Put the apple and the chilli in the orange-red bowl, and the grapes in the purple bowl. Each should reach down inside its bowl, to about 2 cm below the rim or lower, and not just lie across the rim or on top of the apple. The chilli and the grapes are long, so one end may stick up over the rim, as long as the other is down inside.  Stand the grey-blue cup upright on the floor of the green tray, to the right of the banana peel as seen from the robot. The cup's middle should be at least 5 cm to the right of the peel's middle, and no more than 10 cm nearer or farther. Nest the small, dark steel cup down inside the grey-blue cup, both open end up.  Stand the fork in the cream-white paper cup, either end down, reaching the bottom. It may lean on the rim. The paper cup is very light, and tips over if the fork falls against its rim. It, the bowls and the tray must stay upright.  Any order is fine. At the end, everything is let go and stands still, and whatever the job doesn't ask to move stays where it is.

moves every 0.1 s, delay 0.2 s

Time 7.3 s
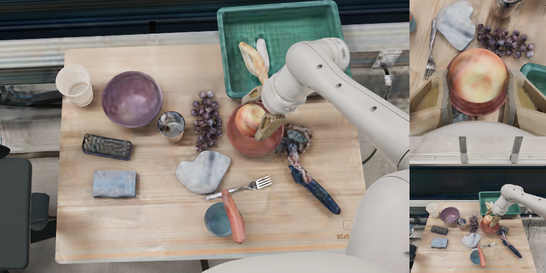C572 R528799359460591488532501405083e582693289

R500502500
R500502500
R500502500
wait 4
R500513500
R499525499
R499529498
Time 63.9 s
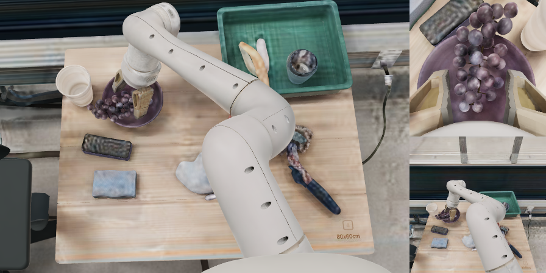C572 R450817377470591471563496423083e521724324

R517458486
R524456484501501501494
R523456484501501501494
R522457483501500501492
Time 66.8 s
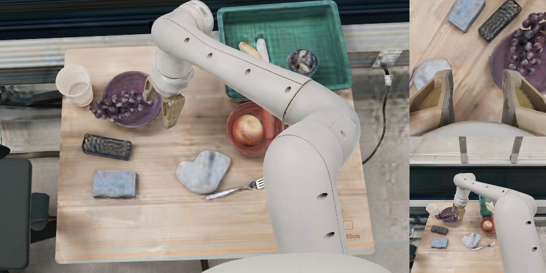C572 R475796360477593471556489418074e547701311

R565531440503510486500e563506464
R559523443507509487500e561505459
R548515450511509490500e555504456
R537507458513508493500e548503456
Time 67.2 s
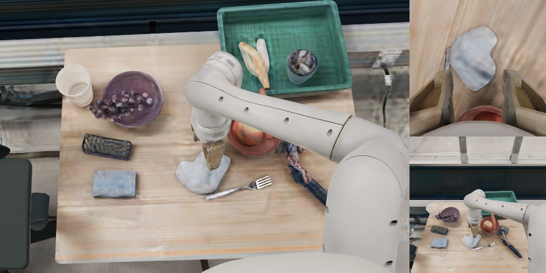C572 R506812337498598480537482409074e573703298

R528500467513506495500e538502460
R519498477511505497500e528502468
R511498487507503499500e516501480
R504499494e507501492
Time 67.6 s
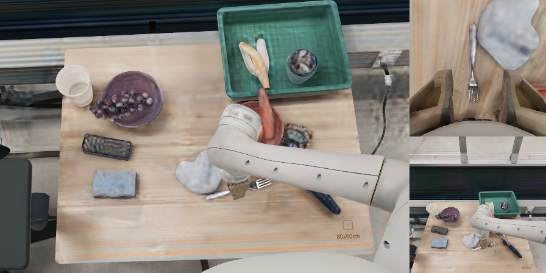C572 R518813325504600497527496404074e588704285

R501500498
hold
hold
hold
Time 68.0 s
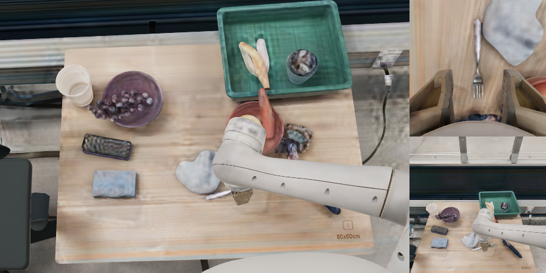C572 R520813323505600502526500403074e592704281

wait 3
R500501499500500500482
R500502500500500500482
R500502500500500500473
R500502500500500500481
R500511500500500500491
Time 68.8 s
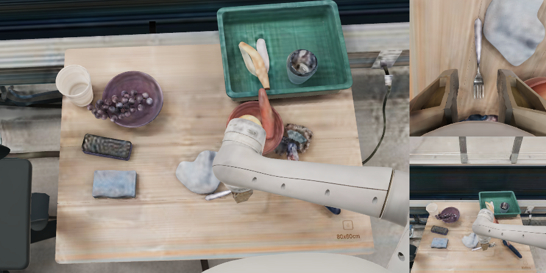C572 R520813323505600502526500403053e592705281

R500521500e497506510
R500516499e496503508
R500513500
R500515501
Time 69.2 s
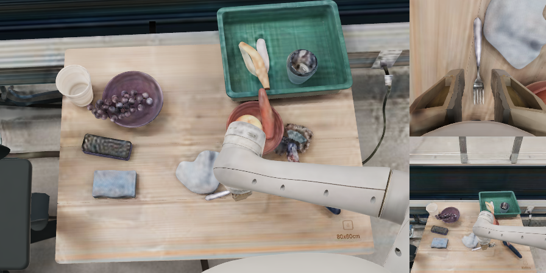C572 R520818323504600502525500403040e592706283

R500516499
R499509499
R499507499
R500508500
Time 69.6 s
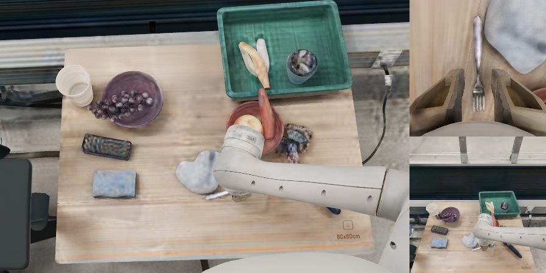C572 R520823323505600502526500403040e592709285

R500509500
R500507500
R499506500
R500506500
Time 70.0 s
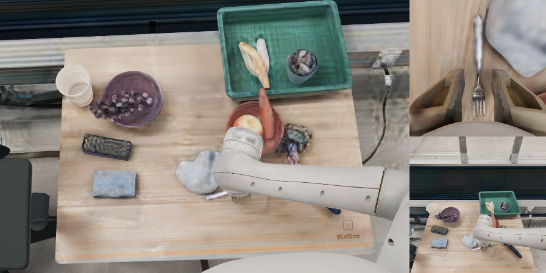C572 R520826323505600502526500403040e592710286

R500506500
R500506500
R499504500500500500461
R499501500500500500461
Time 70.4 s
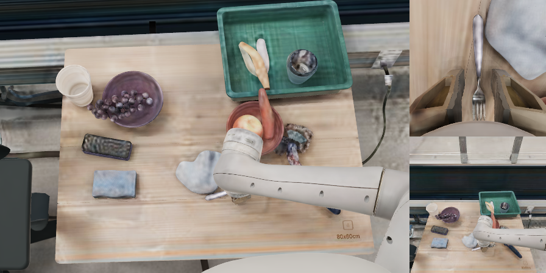C572 R520828323505600502526500403040e591712287

R500500500500500500477
R500500500500500500495
R500500500500500500495
R500500500500500500495
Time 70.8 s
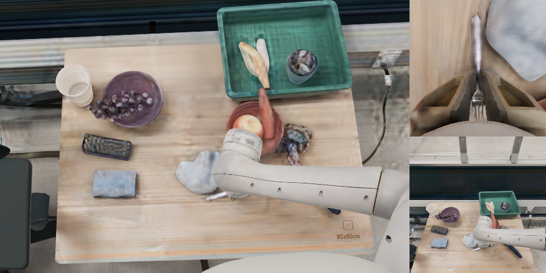C572 R520828323505600502525500403006e592712287

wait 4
R501501493
R503501486
R505500483
R505500482
R505500482
R505500482
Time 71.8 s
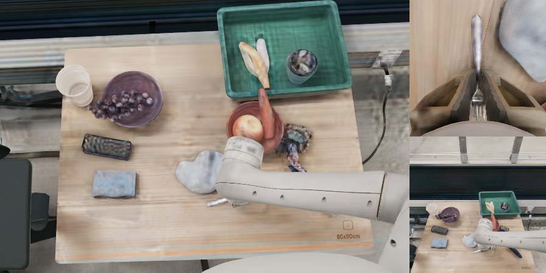C572 R521828318504600502526501403006e593711285

R504500489500500499533
R502500496500500499533
R500500500500500500523
R500500501500500500505
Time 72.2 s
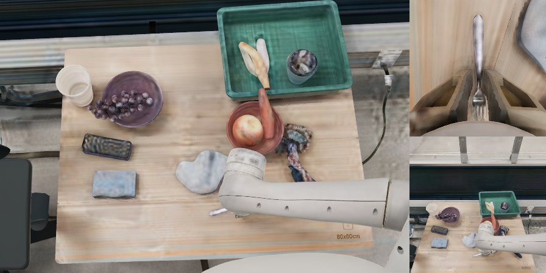C572 R523829313505600502526500403024e595710282

R501499501
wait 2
R491499499
R484498497
R482498496
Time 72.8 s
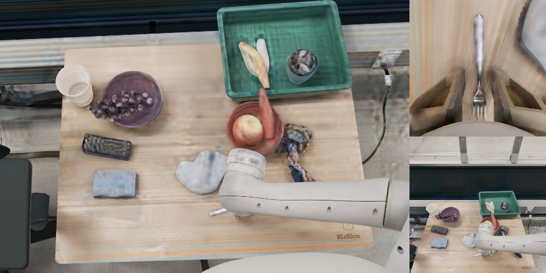C572 R522829312505600502525500403038e594710283

R489499497
R491500498
R491500498
R490499498
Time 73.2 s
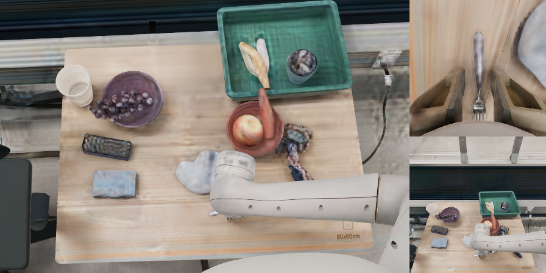C572 R517828311505600502525500403038e592710285

R492499498
R493499499
R494500499
R494500499
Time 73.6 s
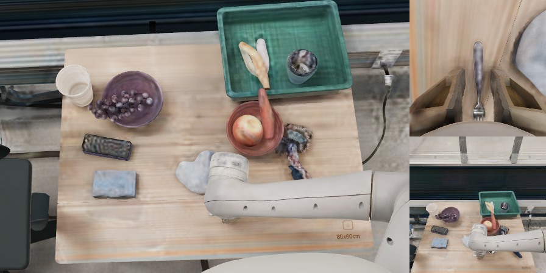C572 R514828310505600502525500403038e590711287

R494499498
R495499498
R497500499
hold
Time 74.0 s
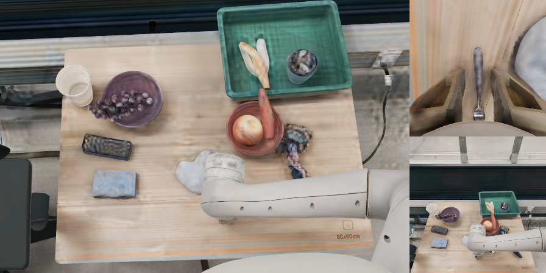C572 R513828310505600502525500403038e589711289

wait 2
R499501500500499500500
R499504500
R500504499
R501504499
R500504500
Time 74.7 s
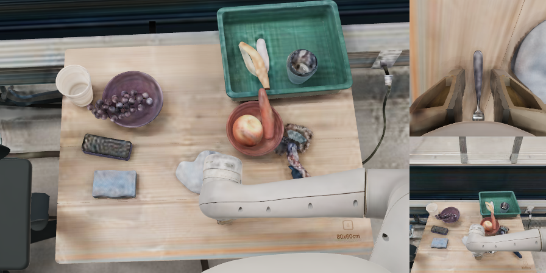C572 R512828310505600502526501403038e588712289

R500505500
R500505500
R501505500
R500500500
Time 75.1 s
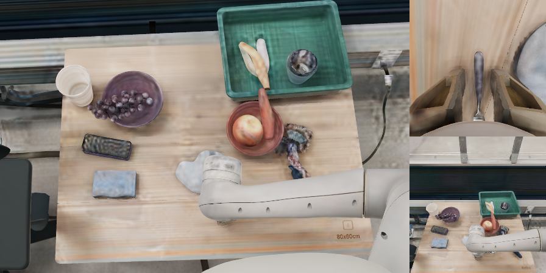C572 R512830310505600502526501404038e588713290

hold
R500500500
R501499500
R501498500
R501498500
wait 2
R500499501500500500462
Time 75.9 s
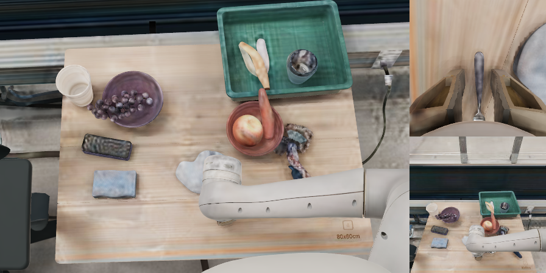C572 R512830309505600502526500404039e588713290

R500499501500500500462
R500499500500500500477
R500500500500500500489
R500500501500500500489
